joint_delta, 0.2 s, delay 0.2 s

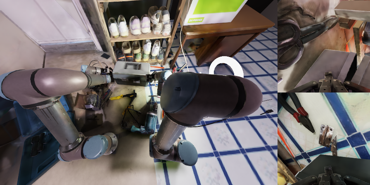R joints 85 -66 123 -183 -70 -66, 631 -83 98, 58 31 -75, -79 44 -43, 0. L joints 99 -53 104 -165 -137 128, 670 309 89, 39 -68 -63, 61 -32 72, 0. Camera 77 -3 770, 47 5 -88, 5 -100 -3

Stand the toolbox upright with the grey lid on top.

R496503525474505495501 L507503518489495511500
